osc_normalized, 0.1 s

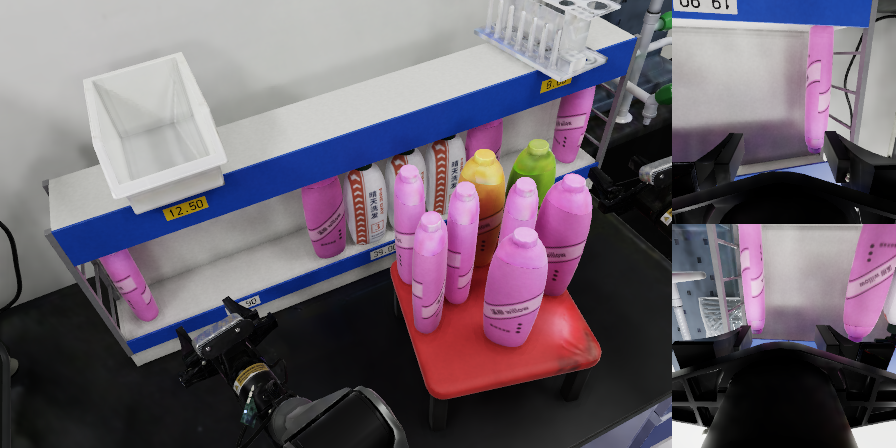R 412 -334 228, 100 -9 -1, 9 100 -2, 66. L 468 415 202, 97 24 -3, -24 97 0, 72. Camera -99 369 905, 67 -22 -71, -41 -91 -10

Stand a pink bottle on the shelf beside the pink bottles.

[-0.066, 0.046, 0.024, 0.007, -0.001, 0.029, -0.55, -0.055, -0.053, 0.018, 0.000, 0.000, -0.017, -0.68]
